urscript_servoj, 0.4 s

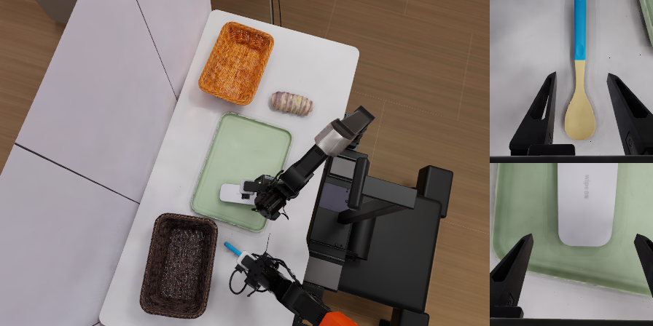R joints 61 129 -117 58 -21 47, 280 41 77, 45 9 -89, 17 -99 -1, 88. L joints -19 74 -36 15 1 1, 239 248 73, 51 -19 -84, -34 -94 0, 44. Camera 282 225 1260, 5 -23 -97, -96 -29 2
servoj([1.0654, 2.2534, -2.0364, 1.0056, -0.3751, 0.8223]) # right
rq_move(16) # right
servoj([-0.3352, 1.2916, -0.6324, 0.2661, 0.0109, 0.0116]) # left
rq_move(135) # left

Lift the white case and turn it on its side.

servoj([1.0173, 2.2935, -1.9048, 0.8292, -0.3592, 0.7814]) # right
rq_move(17) # right
